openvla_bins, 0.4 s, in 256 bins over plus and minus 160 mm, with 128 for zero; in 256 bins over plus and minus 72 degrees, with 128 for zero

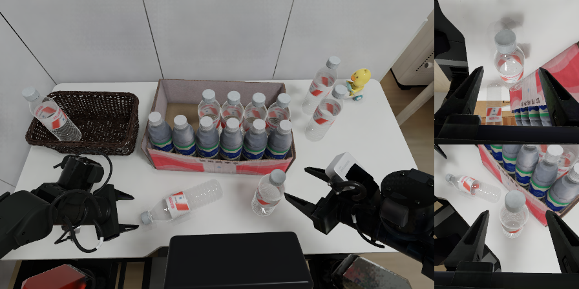R 157 74 482, -62 -28 73, 70 -62 35, 65. L -204 163 615, 45 26 85, -29 -86 41, 65. Camera 708, 0 -49 -87

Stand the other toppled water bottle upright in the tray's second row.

128 128 128 128 128 128 183 123 137 131 122 124 120 184
